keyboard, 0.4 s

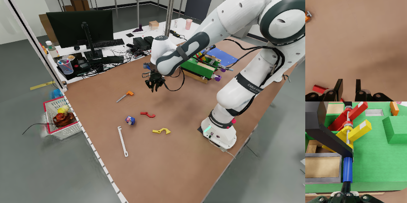R 560 590 1226, -39 75 -54, -81 0 59, 0. L 52 612 667, -2 100 3, 94 0 35, 24. Camera 752, 5 74 67, 100 -7 0

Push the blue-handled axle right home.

L> a11 f16 s46 q10 l1
